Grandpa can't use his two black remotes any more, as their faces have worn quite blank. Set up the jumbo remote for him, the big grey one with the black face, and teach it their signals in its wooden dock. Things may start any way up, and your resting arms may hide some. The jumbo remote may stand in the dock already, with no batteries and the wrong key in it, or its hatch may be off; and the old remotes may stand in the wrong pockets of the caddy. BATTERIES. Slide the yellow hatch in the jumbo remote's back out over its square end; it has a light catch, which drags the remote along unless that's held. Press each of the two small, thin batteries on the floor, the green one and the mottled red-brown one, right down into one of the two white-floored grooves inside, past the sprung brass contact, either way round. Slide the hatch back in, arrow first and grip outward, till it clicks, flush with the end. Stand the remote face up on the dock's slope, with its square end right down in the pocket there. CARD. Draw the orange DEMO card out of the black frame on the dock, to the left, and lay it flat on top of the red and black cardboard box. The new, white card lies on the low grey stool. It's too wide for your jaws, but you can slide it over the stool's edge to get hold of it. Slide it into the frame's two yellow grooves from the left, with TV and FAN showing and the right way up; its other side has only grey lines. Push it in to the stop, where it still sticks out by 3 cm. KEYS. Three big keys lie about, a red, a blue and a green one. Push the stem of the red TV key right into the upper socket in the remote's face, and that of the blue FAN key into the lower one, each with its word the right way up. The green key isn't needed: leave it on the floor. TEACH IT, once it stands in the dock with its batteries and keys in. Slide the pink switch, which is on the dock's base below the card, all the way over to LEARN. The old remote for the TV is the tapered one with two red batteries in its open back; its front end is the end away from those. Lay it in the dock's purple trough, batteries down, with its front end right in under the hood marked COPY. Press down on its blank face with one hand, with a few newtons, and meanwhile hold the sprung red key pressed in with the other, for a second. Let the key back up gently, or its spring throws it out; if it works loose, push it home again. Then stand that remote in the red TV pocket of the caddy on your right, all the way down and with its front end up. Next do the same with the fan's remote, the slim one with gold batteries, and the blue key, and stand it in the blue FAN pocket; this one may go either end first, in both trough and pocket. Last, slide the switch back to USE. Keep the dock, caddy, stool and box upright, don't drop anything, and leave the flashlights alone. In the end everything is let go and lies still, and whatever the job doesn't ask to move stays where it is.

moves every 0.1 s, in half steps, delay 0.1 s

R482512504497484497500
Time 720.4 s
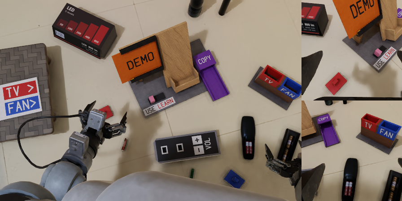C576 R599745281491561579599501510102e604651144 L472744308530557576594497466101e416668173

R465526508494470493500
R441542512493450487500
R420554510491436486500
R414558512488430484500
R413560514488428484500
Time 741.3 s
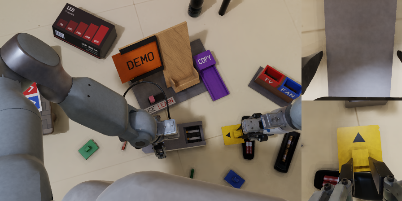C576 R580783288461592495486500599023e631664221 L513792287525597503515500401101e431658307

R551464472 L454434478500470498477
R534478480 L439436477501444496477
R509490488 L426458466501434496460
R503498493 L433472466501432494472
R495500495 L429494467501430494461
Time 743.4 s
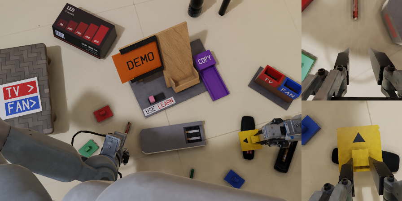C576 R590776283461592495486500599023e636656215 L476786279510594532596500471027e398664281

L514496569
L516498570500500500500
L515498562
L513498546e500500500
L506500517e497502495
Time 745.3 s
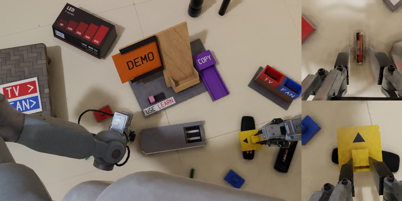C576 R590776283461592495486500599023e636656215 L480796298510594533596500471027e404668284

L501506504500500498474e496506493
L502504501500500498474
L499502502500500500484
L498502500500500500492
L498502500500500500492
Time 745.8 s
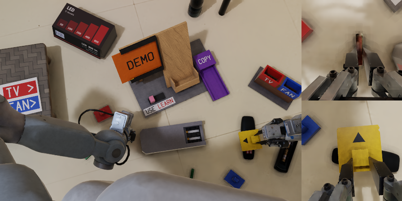C576 R590776283461592495486500599023e636656215 L481797298511594533596499471009e404668283

L498502500500500502492
L504476501500500500492
L509452502
L540430505501516498492
L567420505501530498492
L597430502501546498492
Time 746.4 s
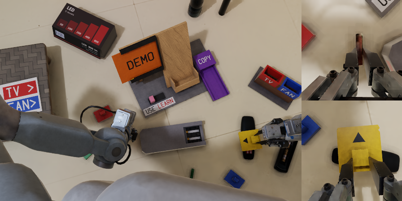C576 R590776283461592495486500599023e636656215 L484788298512594532593500464009e403665285

L617446499501558498492e534498533
L629466497502564500492e554510537
L627480499502564500492
L624498504502566500492
L616514506502564501492
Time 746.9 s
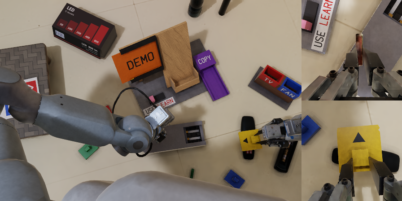C576 R590776283461592495486500599023e636656215 L515779296528594520560500420009e416665295

L603528503502558501492
L595534502502554501492
L564530503500538502492e595478539
L543520508502526501492e575474532
L515510511502514501492
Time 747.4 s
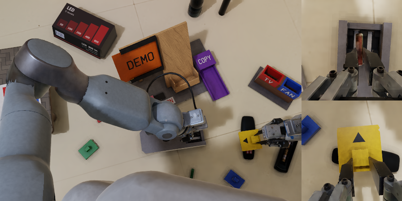C576 R590776283461592495486500599023e636656215 L539786293534594505518499402009e440663306

L504502507
L499500504
hold
hold
L502498501
hold
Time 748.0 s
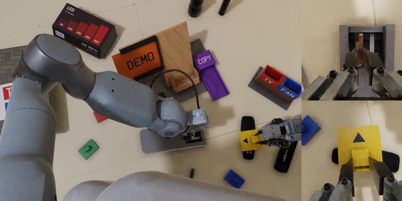C576 R590776283461592495486500599023e636656215 L540787294534594504514500401009e444661308

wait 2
L500514500500500500506
L500528498
L497532497
L497526495
L498518499e517498502
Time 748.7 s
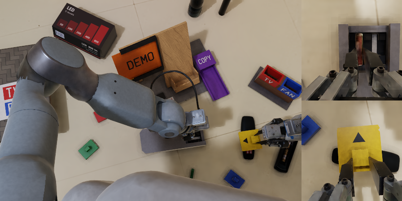C576 R590776283461592495486500599023e636656215 L540791295534594505514500401010e446663307

L497516497e517496504
L498514500
L499516502
L498518500
L498518499
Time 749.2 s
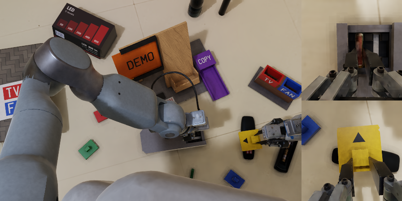C576 R590776283461592495486500599023e636656215 L541794295534594505514500401010e449663308

L497510497
L497506497
L497506497
L497506497
L497506497
L497506497
L497506497
L497506497
L497506497
L495506497
L495506497
L495506497
L495506497
L495506497500498500514
L495506497500498500508
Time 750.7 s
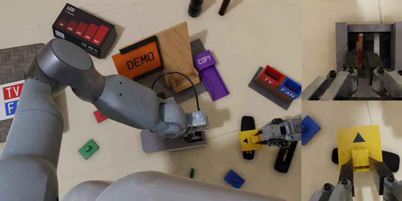C576 R590776283461592495486500599023e636656215 L541795295534594505514500401011e449664307

L495506497
hold
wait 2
L497476488498500500500
L495450477498500499500
L499424453494480499500
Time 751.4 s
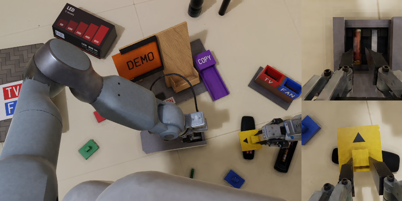C576 R590776283461592495486500599023e636656215 L539793293534594504515499401018e448665306

L499414433492458502500
L508432404491440504504
L509454389487426507500e500586436
L512478384487422507506e520600417
L508494393489422507500
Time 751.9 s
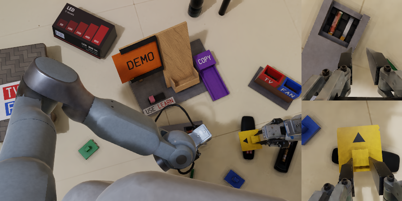C576 R590776283461592495486500599023e636656215 L537779277522596515562498422021e442675297

L503520397489422507500
L499536406490424509500
L497536433492442508500
L498528455495460505500e519538434
L500514484499480502500e508520463
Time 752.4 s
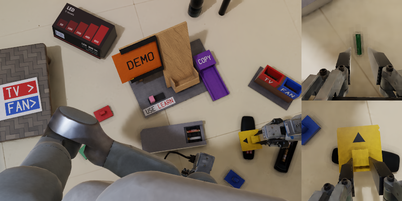C576 R590776283461592495486500599023e636656215 L537784255506598517596499473024e450694276

L502504489
hold
hold
hold
L500516502
L501534504500498502500
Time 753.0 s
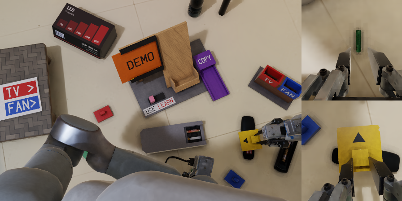C576 R590776283461592495486500599023e636656215 L538786254504599517598500478024e451696272

L497540505
L500538502
L499534504
L500530502
L500520502
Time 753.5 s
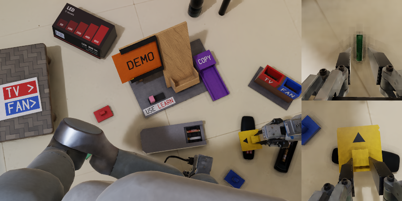C576 R590777283461592495486500599023e636656215 L538795255503599517598501480024e453697270

L500512500
L502508500500502498476
L501504498500502498476
L498502499500500500486
L498502499500500500492
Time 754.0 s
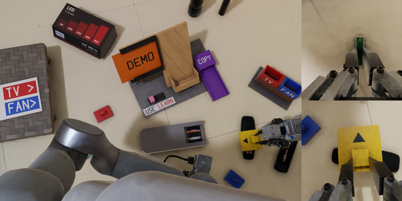C576 R590777283461592495486500599023e636656215 L538797256504599517598500479009e453697270

L498502499500500500492
L498502499500500500492
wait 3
L501474506502500500492
L503446512
L513420538503526497492
L514412560503548497492
L511432582504564501492
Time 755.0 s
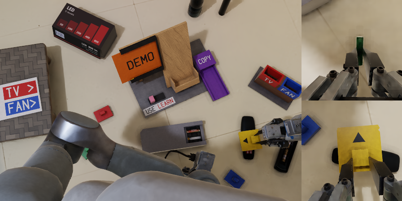C576 R590777283461592495486500599023e636656215 L538787259505598517594501467009e451693276

L513452583502576501492
L513478589502580501492e489430585
L509496592502578501492e501422582
L509518584500576502492
L509532584502574501492
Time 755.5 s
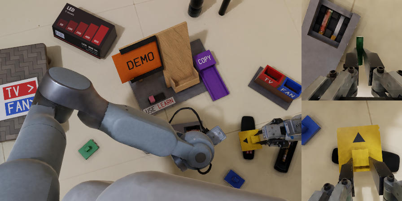C576 R590777283461592495486500599023e636656215 L541781277515599508550500413009e449677297

L506532562502554501492
L502526543502538501492e552432545
L503512522500520500492e537456528
L499500521502506501492
L502498510
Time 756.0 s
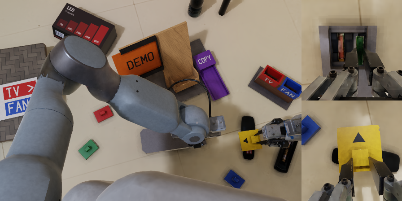C576 R590777283461592495486500599023e636656215 L542787287517599502515499401009e458663308

L503496503
L505496503
L505496503
L504496501
hold
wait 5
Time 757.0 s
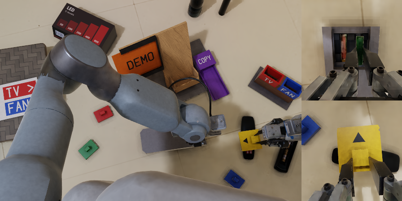C576 R590777283461592495486500599023e636656215 L543787288517599502515500401009e458662308

L496516499502500500506
L493532497
L488534494e523496501
L493526496e526486506
L497518507
L497520507
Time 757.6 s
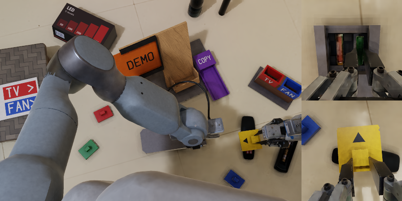C576 R590777283461592495486500599023e636656215 L542792287517598503514500401010e462662308

L499518502
L498520499e518498500
L498514499e515494501
L497506503
L496506501
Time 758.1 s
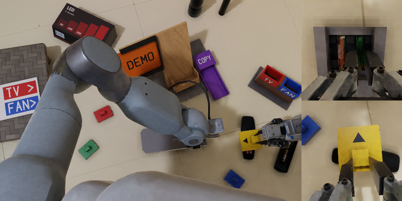C576 R590777283461592495486500599023e636656215 L543794288517598503514500401010e465662308

L496506501
L496506501
L496506501
L496506501
L496506501
L496506501
L496506501
L496506501
L496506501
L496506501
L496506501500498500514
L496506501500498500508
L494506501
L496502501
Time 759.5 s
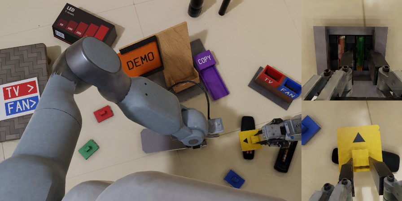C576 R590777283461592495486500599023e636656215 L543795288517598503515501401018e465662308

hold
hold
L493482496
L484464493498500500500
R491484512498498511490 L460444495498500492511
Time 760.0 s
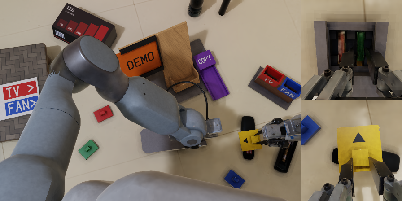C576 R590777283461592495486500599023e636656216 L541793287517599503515500401018e461661309

R483470523499498521490 L440434500500500484511
R450454534494492534490 L417452497505500462540
R416444528487486548490 L416466493509500440535e326470483
R412504537492492518490 L394502477506500439540
R437572537498500482490 L404524477508502439539
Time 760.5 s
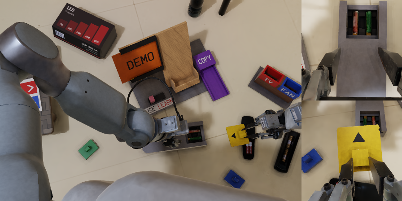C576 R576768288440578485479502598023e632662223 L525782290551586510516501401060e432654309

R440594524505504470490 L411544480505504443536
R456600525513508466490 L419552488506502447522
R474576510510506473490 L442544497506500464509e465570430
R478552503506502482490 L458538497504500481500e473554438
R493524504502502491490 L488512511504498489500
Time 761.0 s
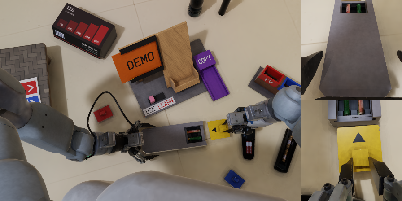C576 R566790295461592493484500599023e624671230 L509789285584552511513499401101e413665293

R495506497 L496506509
R503502497 L501500504
hold
hold
L504498499
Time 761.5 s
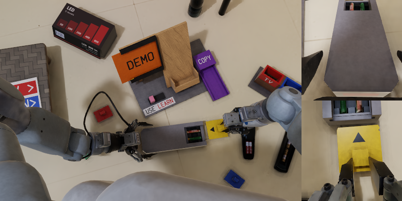C576 R565792296463593494485500599023e623672230 L508790287586550512514500401101e412668290

hold
L493492497
L485484495
L499494502
L518508506e492514481
L537518508e502528475
L538526512
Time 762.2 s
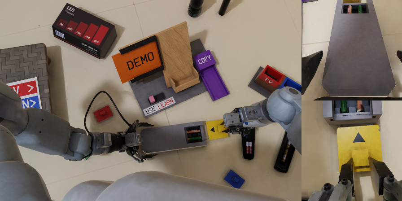C576 R565792295463593494485500599023e623672230 L510790286586550511513500401101e411669288

L543528510
L543530508
L530526507e511528479
L522518505e500524475
L508510508499498502460
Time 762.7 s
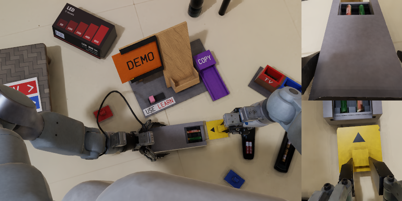C576 R565792295463593494485500599023e623672230 L520796287586550511513500401101e416676285

L503504503498500500460
L498504500500500500460
L493506497500500502460
L494506499500500502460
L496506499499500502460
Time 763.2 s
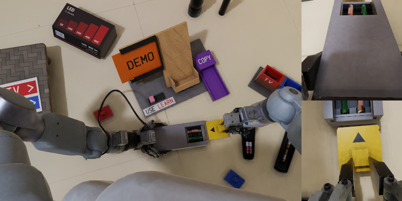C576 R565792295463593494485500599023e623672230 L521795288586549512513500401088e416677284

L496506499
L494506499
L494506499
L496506499
L496506499
L494506499
L494506499
L496506499
L496506499
L494506499
L494506499
L496506499
L496506499
R494498493 L494506499
R491496486 L494506499
R485496489500502500490 L496506499
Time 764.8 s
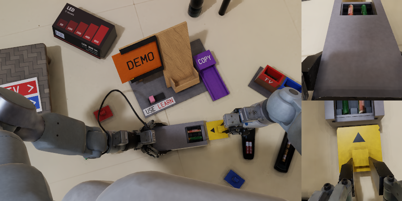C576 R565791294463593494485501599023e624672230 L521796288586549511514499401088e416677284

R485498495 L496506499
R483498498 L494506499
R484500500 L496504499
R482500500 L496504499
R481500498 L496504499
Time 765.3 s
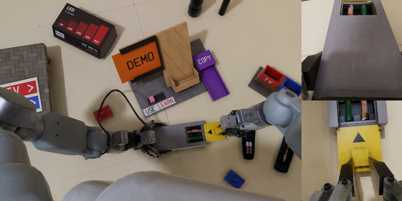C576 R562791293463593494486501599023e624672229 L521796288586549511513499401088e416677284

R483500498 L496504499
R483500498 L496504499
R484500500 L496504499
R485500499 L496504499
R490500500 L496504499
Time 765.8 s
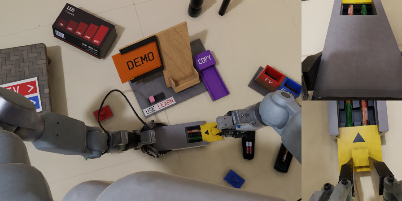C576 R559791293463593494486501599023e623673229 L521796288586549511513499401088e416677284

R494500501 L496504499
R494500501 L496504499
R496500501 L496504499
L496504499
L496504499
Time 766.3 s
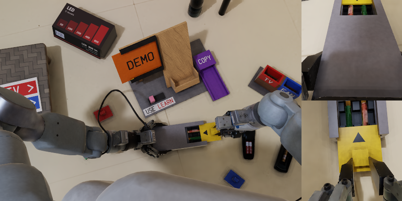C576 R558791293463593494486501599023e623673229 L521796288586549511513499401088e416677284

L496504499
L496504499
L496504499
L496504499
L496504499
L496504499
L496504499
R492500500500500500505 L496504499
R483500498 L496504499
R474500496 L496504499
R472500494 L496504499
R470500495 L496504499
R470500495 L496504499
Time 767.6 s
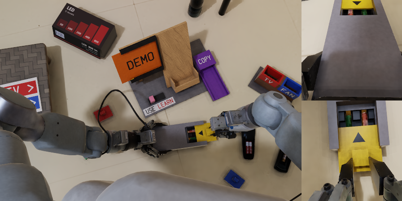C576 R554791292463593494486501599023e622675230 L521796288586549511513499401088e416677284

R472500496 L496504499
R476500495 L496504499
R487500497 L496504499
R494500499 L496504499
R498500500 L496504499
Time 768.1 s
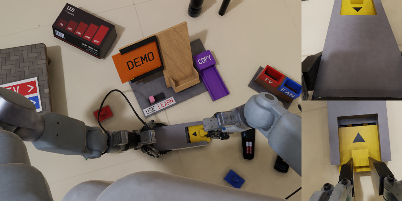C576 R549791291463593494486501599023e620676230 L521796288586549511514499401088e416677284

L496504499
L496504499
L496504499
L496504499
L496504499
L496504499
L496504499
L496504499
L496504499
L496504499
R493500497500500500490 L496504499
R487500497 L496504499
R483500498 L496504499
R483500498 L496504499
R483500498 L496504499
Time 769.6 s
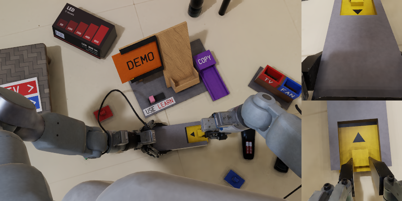C576 R547791291463593494486501599023e619677230 L521796288586549511514499401088e416677284

R481500496 L496504499
R487500499 L496504499
R491500498 L496504499
R491500498 L496504499
R491500498 L496504499
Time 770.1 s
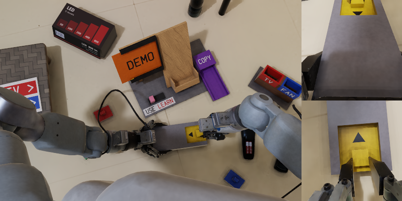C576 R545792291463593494487501599023e619677231 L521796288586549511514499401088e416677284

R491500498 L496504499
R491500498 L496504499
R492500500 L496504499
R492500500 L496504499
R491500498 L496504499
R491500498 L496504499
R492500500 L496504499
R491500498 L496504499
R491500498 L496504499
R492500500500498502514 L496504499
R491500498500498502514 L496504499
R494500499500500502511 L496504499
R506500499 L496504499
R506500501 L496504499
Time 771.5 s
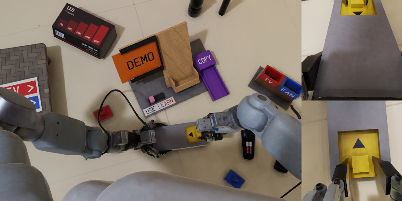C576 R543791291462592494486500599036e618678231 L521796288586549511513499401088e416677284

R504500501 L496504499
L496504499
R512480497 L496504499
R521460495 L496504499
R527440492513504503509 L496504499
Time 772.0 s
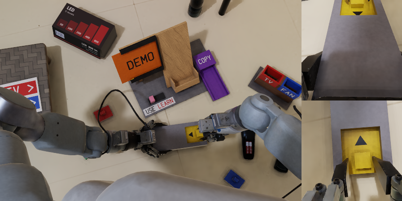C576 R545789290462592494486501599036e621675228 L521796288586549511513499401088e416677284

R524426488525506511509 L496504499
R513436478541510519525 L499478502e473492488
R497448486557514526520 L499452506502500500490e455478490
R490454476560514527532 L517426529486488491490
R491454478560514527522 L540412548470478486490
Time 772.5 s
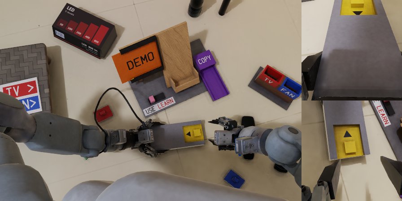C576 R550773291450581532498462593064e632663207 L519792289585551511515497401088e411674283

R496452482562516527531 L551414570457470483490
R500456484562516527521e482510439 L554426572444466482490
R502456483557516526516e470532450 L551432560440466481490e489500488
R504454489557516526506 L547432553442464481490e485504481
R504464491543512519500 L543434533442462481490
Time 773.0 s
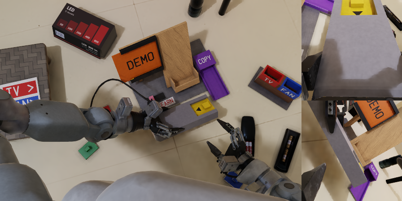C576 R548757291443532575524419553100e631662192 L529776303587547513539450423088e406670283

R506482490527508512500 L541434515440464481490
R505492497514504505500 L536434498441464483490
R502504500 L535434490441464483490
L532434470440466481490e474510457
L528436461441466483490e472512449
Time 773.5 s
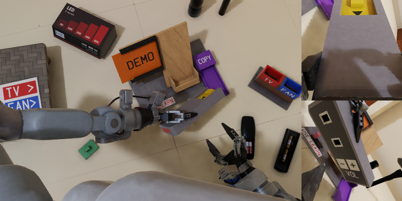C576 R549752290445514582533413537101e626668189 L536762304588544518547414480088e402671278

L520442452441464485490
L519440450445466486490
L513454460460474489490
L512464473473482492490
L504482491487490497490
